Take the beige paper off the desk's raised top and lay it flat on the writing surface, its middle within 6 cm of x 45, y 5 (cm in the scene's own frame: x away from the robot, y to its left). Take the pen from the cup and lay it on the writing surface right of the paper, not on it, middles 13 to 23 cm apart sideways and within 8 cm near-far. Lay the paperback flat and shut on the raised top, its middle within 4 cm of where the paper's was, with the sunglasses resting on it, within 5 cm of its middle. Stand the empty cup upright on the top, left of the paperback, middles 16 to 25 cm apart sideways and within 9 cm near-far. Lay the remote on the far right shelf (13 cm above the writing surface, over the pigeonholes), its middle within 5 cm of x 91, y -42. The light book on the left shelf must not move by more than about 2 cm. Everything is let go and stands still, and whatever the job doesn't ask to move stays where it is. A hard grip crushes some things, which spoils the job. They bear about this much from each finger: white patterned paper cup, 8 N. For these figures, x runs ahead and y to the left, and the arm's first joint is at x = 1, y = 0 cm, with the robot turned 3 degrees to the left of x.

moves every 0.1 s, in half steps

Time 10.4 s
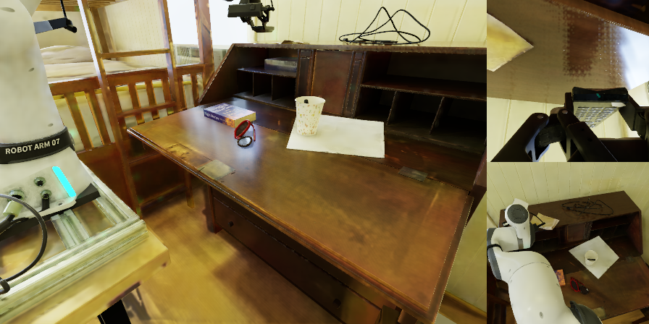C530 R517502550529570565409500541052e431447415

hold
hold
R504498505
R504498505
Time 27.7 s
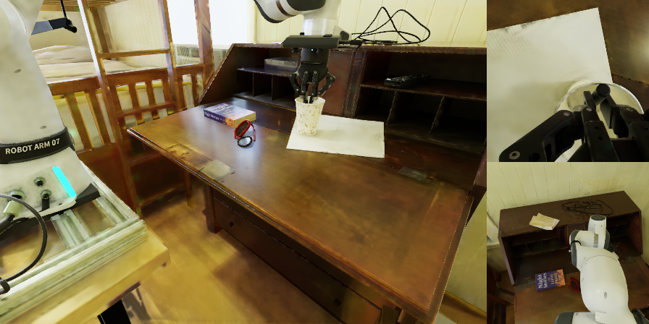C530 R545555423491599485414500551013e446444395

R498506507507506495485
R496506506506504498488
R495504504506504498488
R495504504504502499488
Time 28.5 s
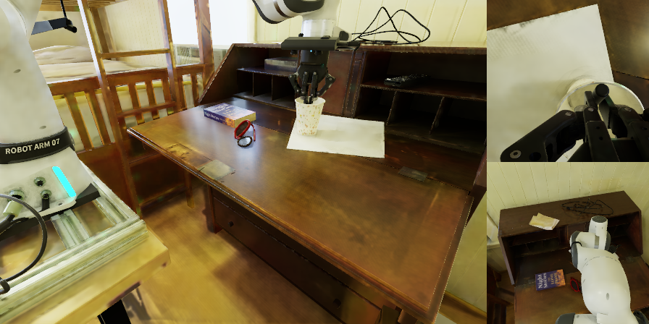C530 R545555424493599488415501553012e445443394

R494492502
R492482496
R489456487
R486428480
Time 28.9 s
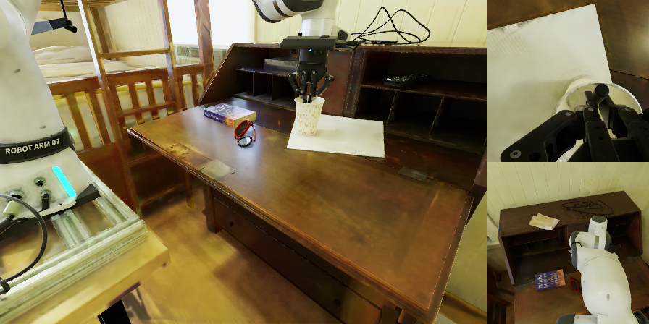C530 R544554424493599489415500553012e444442394

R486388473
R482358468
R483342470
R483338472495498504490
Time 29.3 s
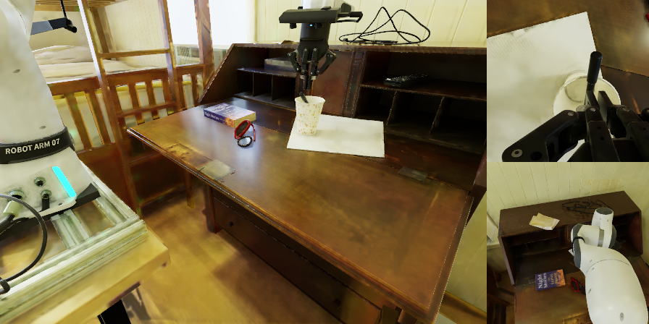C530 R543538423494599492416499554004e439436390

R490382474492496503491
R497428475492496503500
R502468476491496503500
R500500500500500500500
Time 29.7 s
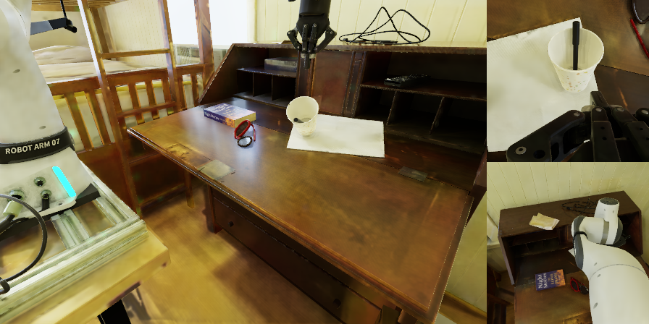C530 R542527423494600493416499554000e436432388

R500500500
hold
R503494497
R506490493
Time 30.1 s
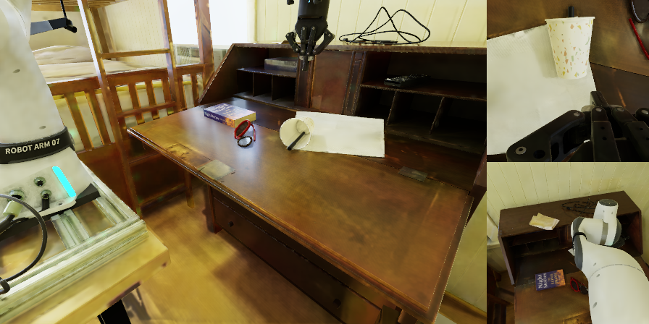C530 R541528424494600493416499554000e435432388

R506488493
R506488493
R493502470505500496530
R481516447510500492530
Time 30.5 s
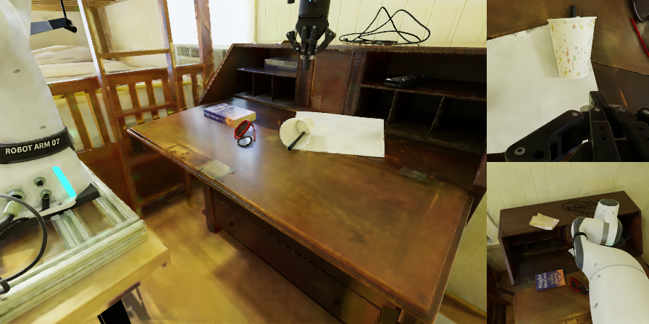C530 R542528423495600494416499554007e435431387

R465528428514500491528
R450538416517498489519
R440538413517496489510
R437538417519494489500
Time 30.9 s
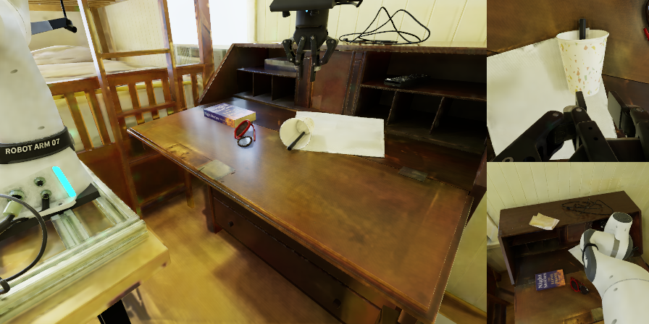C530 R539533413500600500417500556030e430427382

R438544425519494489500
R440550430519494489500
R448548440517494489500
R457558448517494487500
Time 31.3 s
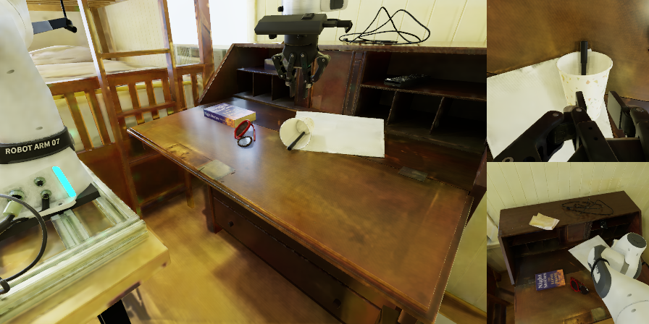C530 R532541401507599511417499556030e424422376

R465562458515494488500
R472562464513494489500
R479558473512494491500
R487550483510494492500
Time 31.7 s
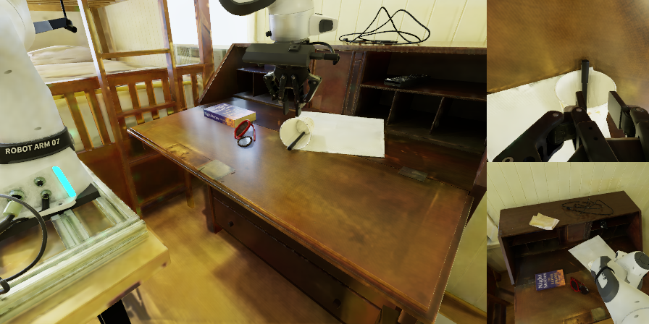C530 R528551396511598518417499556030e423422374

R497544491506492493500
R502540495504492494500
R506536498502494495500
R508532499502494495500
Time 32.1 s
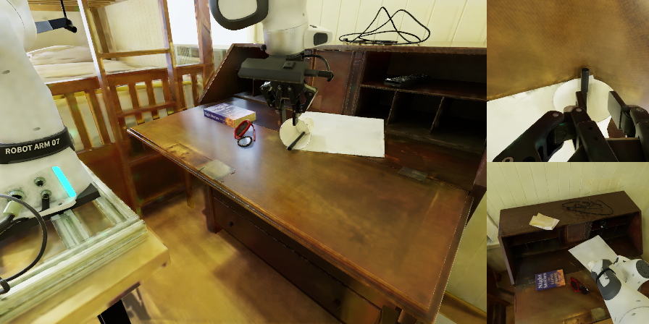C530 R526555395514597521417500556030e425422374

R508530499503494497500
R510528498503494497500
R509526497501494497500
R509524497501494497500
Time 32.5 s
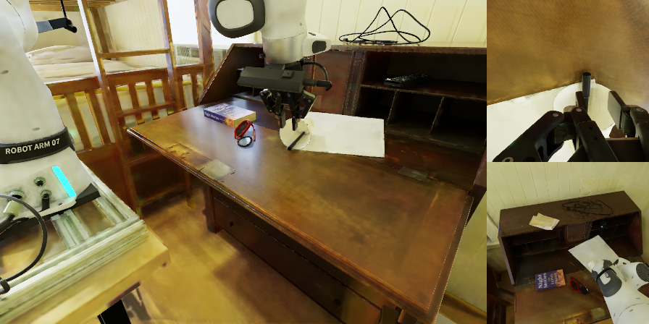C530 R526558394515596523417499556030e426423375

R508520499501494497500
R509514501499494498500
R509510501499494498500
R510508503499494498500
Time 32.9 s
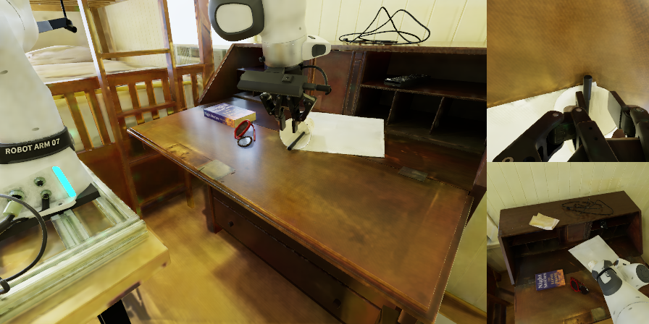C530 R526560394515596523417499556030e427424375

R508506504499494498500
R507508502499494498500
R507506502
R508506499
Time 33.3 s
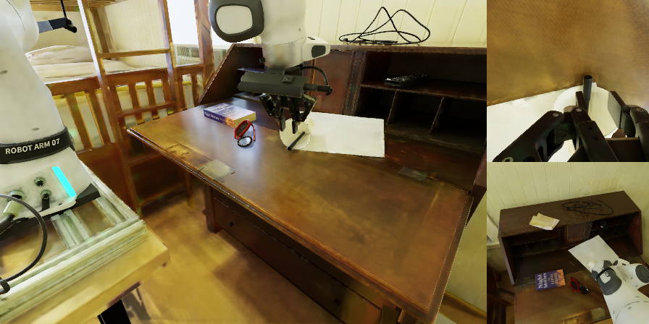C530 R527560394515596523416500554030e428424375

R509504501
R507500502
R507498502
R505498502
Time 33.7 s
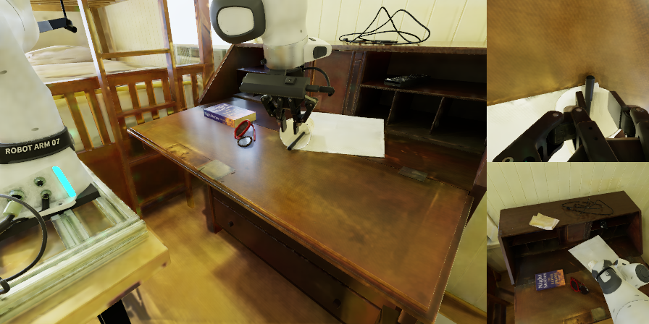C530 R527561394515596523416501554030e428424375

hold
hold
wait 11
R490506502
R484510502501500502500
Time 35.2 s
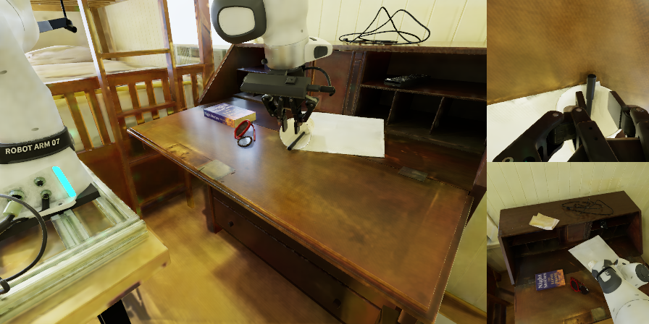C530 R528561394515596523416500554030e429425375

R488538507
R493562511
R500574513
R510578509
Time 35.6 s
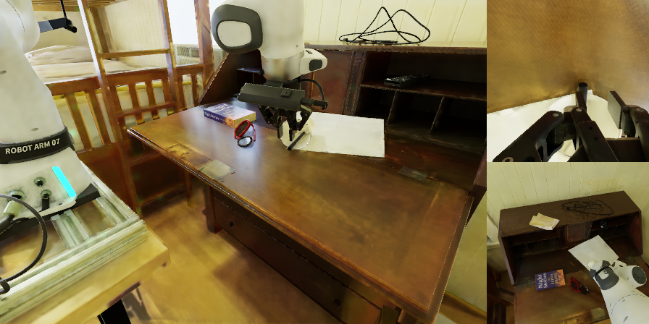C530 R525568397513596525416498554030e432427377

R517564506
R521548505
R522530501
R521518499
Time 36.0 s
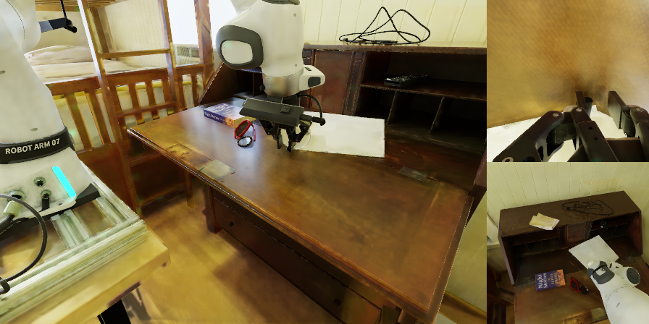C530 R526575398512596524416497554030e438431379

R516508496
R513502495
R511500496498500494469
R511500496498500494469
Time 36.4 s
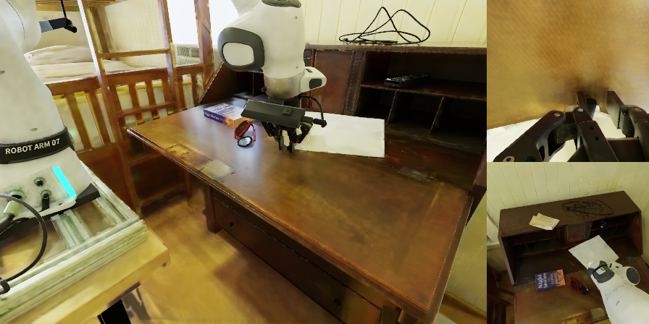C530 R527576398513596524416498554023e439431379

R509500495499500496472
R507502495499498496481
R505502496499498498487
R504502499499500498487
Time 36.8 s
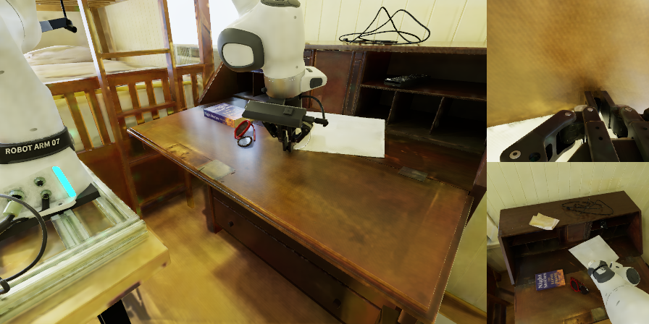C530 R528576398514596524416499554013e439432379

R502502499500500500487
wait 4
R497494499
R497488499
R492480490
R484472480
R469468456
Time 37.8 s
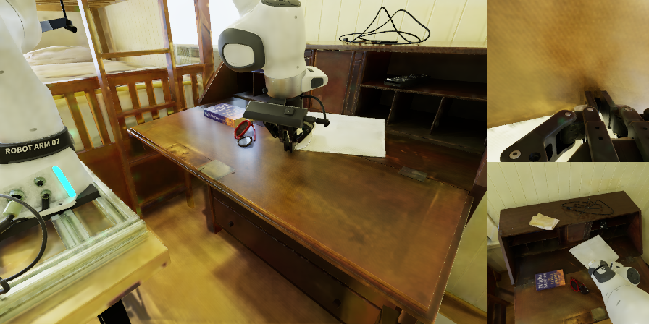C530 R529575397515596524416500554013e439431378

R452462433
R447466438
R434464433
R431466440
